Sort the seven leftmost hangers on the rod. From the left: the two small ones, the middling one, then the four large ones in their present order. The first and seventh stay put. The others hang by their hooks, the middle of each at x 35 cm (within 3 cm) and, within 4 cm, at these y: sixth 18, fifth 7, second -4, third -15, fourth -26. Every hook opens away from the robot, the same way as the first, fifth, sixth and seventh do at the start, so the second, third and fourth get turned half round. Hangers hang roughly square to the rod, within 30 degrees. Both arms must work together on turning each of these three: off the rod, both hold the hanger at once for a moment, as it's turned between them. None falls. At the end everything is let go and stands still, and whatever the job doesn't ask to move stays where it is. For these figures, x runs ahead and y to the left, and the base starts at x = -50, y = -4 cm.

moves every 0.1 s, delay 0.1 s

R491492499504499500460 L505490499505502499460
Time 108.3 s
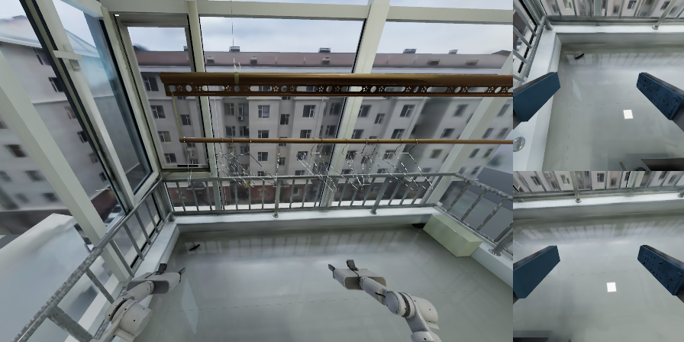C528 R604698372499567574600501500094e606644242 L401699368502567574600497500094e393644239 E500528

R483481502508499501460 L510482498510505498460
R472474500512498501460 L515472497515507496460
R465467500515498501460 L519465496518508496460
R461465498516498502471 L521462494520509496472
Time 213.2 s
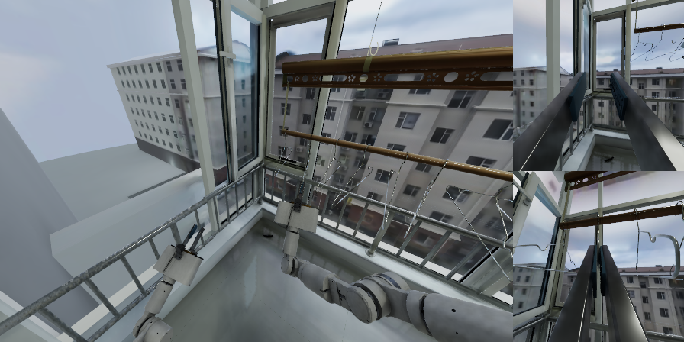C529 R551595399527433570593498462002e563611297 L440637375534459585593500463028e400648243 E500528

hold
hold
hold
hold
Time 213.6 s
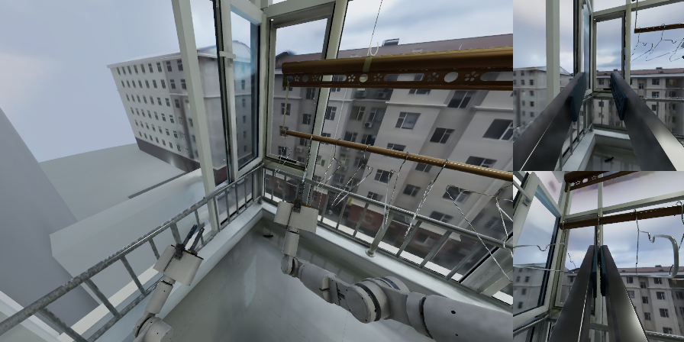C529 R551595399527433569593498462002e562612297 L440637375534459585593500463028e400648243 E500528

hold
hold
hold
hold
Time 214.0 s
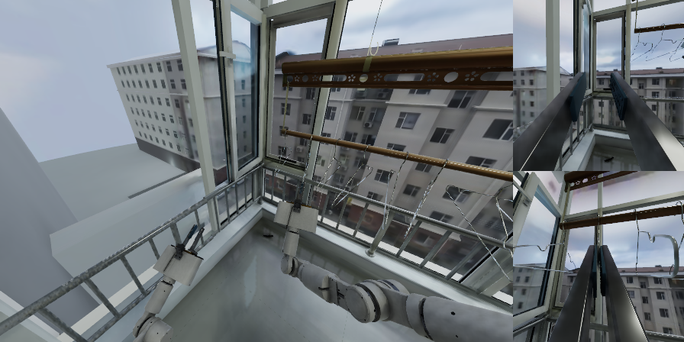C529 R551595399527433569593498462002e562612297 L440637375534459585593500463028e400648243 E500528

hold
hold
hold
hold
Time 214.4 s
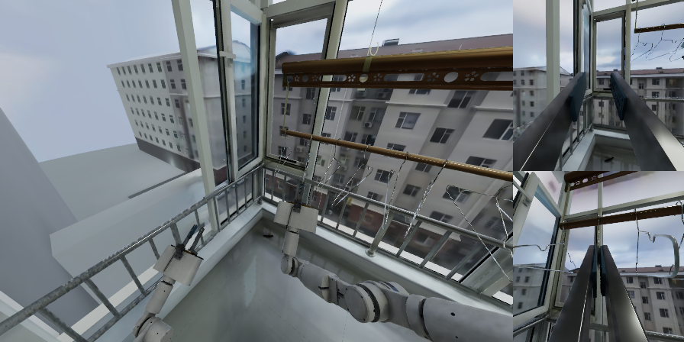C529 R551595399527433569593498462002e562612297 L440637375534459585593500463028e400648243 E500528

Re505499501
Re505499501
R500500500500500500527
R500500500500500500527
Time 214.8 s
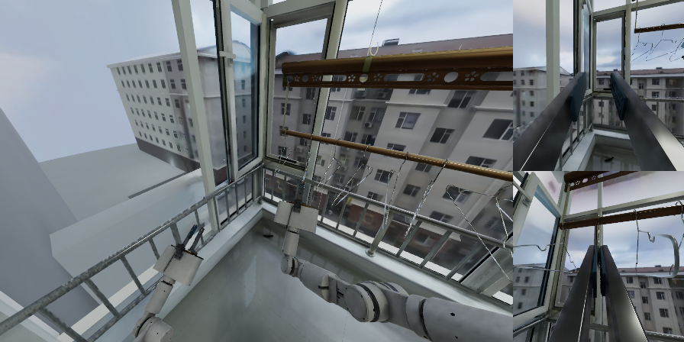C529 R551595399527433569593498462006e562612297 L440637375534459585593500463028e400648243 E500528

R500499500500500500518
R500499500500500500505
hold
hold
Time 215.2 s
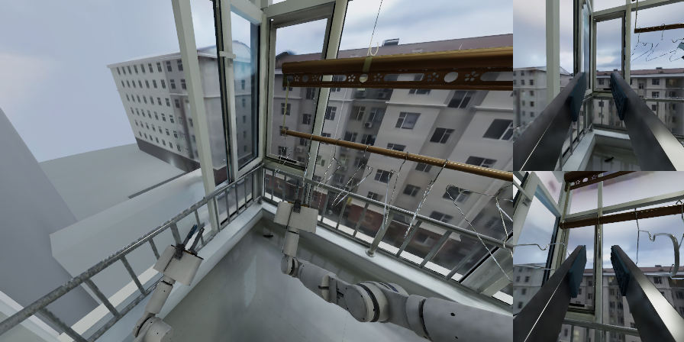C529 R551596399527433570593498462028e562612297 L440637375534459585593500463028e400648243 E500528

hold
hold
hold
R496509491
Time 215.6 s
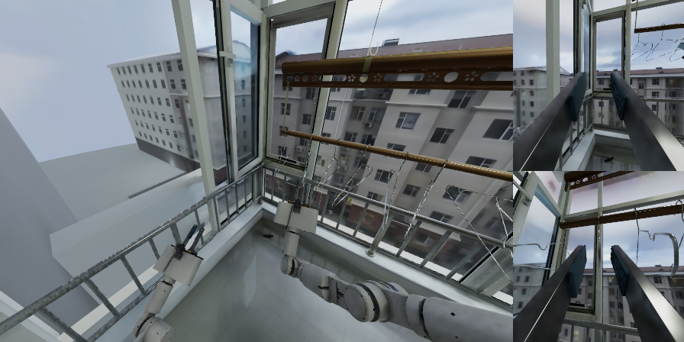C529 R551596399527433570593498462028e562612296 L440637375534459585593500463028e400648243 E500528

R493518481
R489526474
R487529470
R487532468 Le500505498
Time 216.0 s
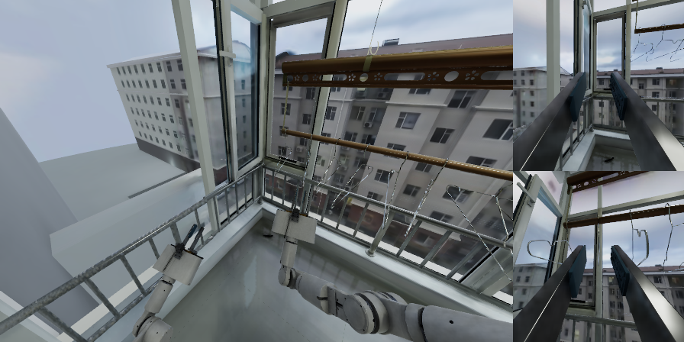C529 R547603390527433570593498463028e560616292 L440636375534459585593500463028e400648242 E500528

R487533467
R489528473
R491522479
R495511490 L500496500
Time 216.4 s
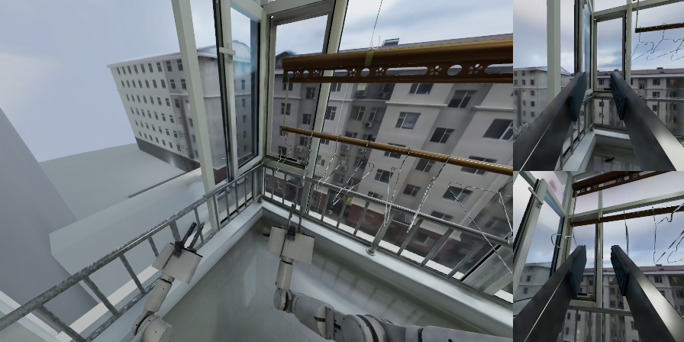C528 R539608375526434570593498464028e554617282 L436630372533459585593500464028e397645238 E500528

R499505498 L500497500
L499496500
L500496500
L500497500
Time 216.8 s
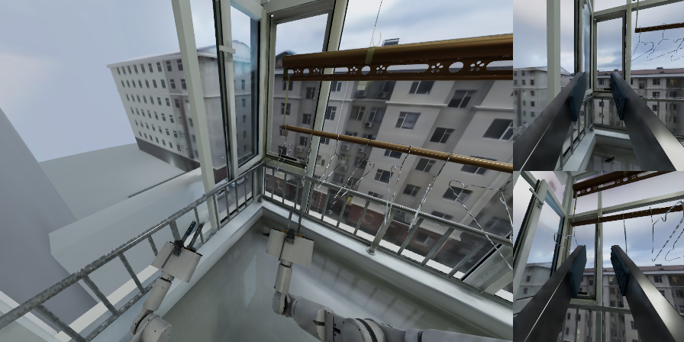C528 R538608373526434570593498464028e554617281 L436628372533459585593500464028e397645237 E500528

hold
hold
hold
hold
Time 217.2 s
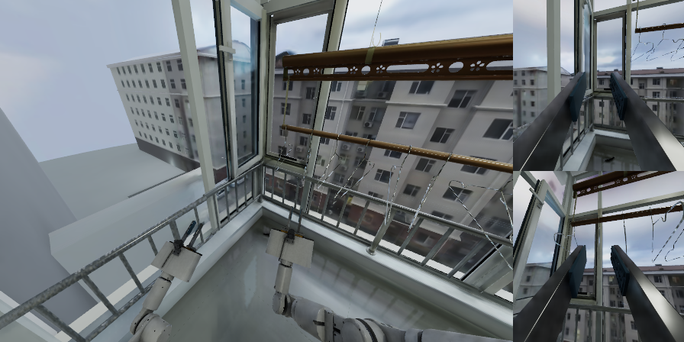C528 R538608373526434570593498464028e554617281 L436628372533459585593500464028e397645237 E500528

hold
hold
hold
hold
